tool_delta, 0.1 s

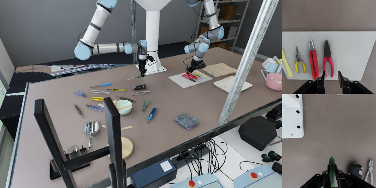R 16 711 1371, 1 100 0, 43 0 -90, 17. L 479 705 1419, -16 94 31, -89 0 -46, 40. Camera 789, 0 56 83, 100 0 0

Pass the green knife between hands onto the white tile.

R527508498500500467483 L500500500500500500501
